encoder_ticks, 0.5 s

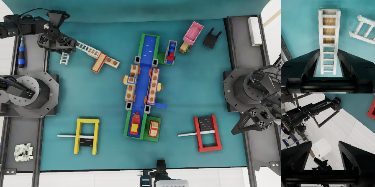R joints 59 -55 55 -32 45 148, -167 -284 261, -43 68 -60, 6 -64 -77, 49. L joints 59 -6 51 0 46 -23, 198 348 41, -3 2 -100, -14 -99 -2, 31. Camera -164 7 800, 21 0 -98, -2 -100 0
2721,1420,2669,1685,2560,3736,49,2722,1982,2632,2050,2577,1791,31

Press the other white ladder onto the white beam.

2721,1420,2669,1685,2560,3736,49,2563,1853,2559,2045,2766,1458,15
